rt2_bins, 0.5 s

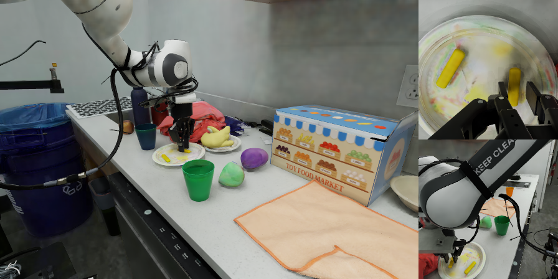R 614 277 23, 0 -1 -100, 94 34 -1, 30. Camera 163 -340 351, 63 68 -37, 73 -69 -2

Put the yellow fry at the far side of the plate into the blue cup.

0 125 127 126 128 128 128 172
